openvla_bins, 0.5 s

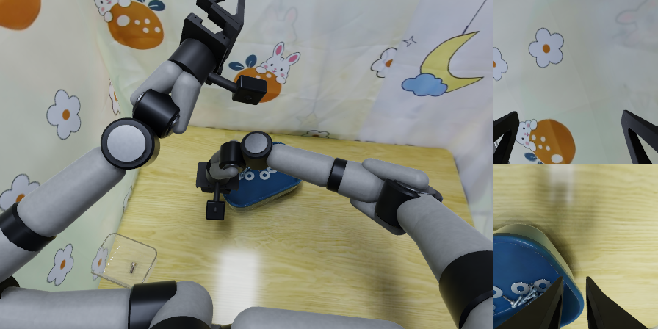R -78 66 818, -11 44 89, -99 -8 -9, 19. L -27 -228 479, 46 -79 40, -32 27 91, 89. Camera 830, 0 -54 -84

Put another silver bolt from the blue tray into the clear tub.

171 93 146 130 129 108 54 128 128 128 128 128 128 252
